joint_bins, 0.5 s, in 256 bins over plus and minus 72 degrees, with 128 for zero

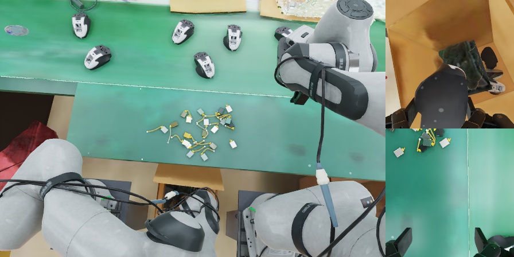R joints 18 -22 -23 -155 -12 134 -83, 382 -334 192, 0 0 -100, 100 -4 0, 89. L joints -115 72 13 -122 29 170 -115, 18 1 -290, 41 25 -88, -33 -86 -40, 72. Camera -28 -47 975, 31 2 -95, 8 -100 0

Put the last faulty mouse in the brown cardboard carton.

128 128 128 128 128 128 128 254 128 129 128 128 128 128 129 129
